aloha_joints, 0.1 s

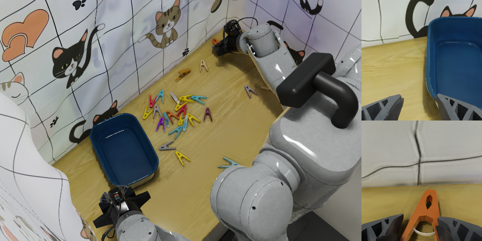R joints -84 -91 113 -99 -21 50 29, 514 -339 22, 75 -5 -66, -7 -100 0, 32. L joints 127 -80 -135 -137 -5 43 -53, 308 334 140, 79 -21 -57, -26 -97 0, 30. Camera -70 456 1102, 36 -36 -86, -71 -70 0
[2.223, -1.404, -2.359, -2.384, -0.087, 0.758, -0.934, 0.38, -1.471, -1.580, 1.970, -1.720, -0.372, 0.871, 0.511, 0.41]

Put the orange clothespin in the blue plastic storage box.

[2.223, -1.404, -2.359, -2.384, -0.087, 0.758, -0.934, 0.38, -1.499, -1.510, 1.910, -1.863, -0.361, 0.939, 0.642, 0.00]
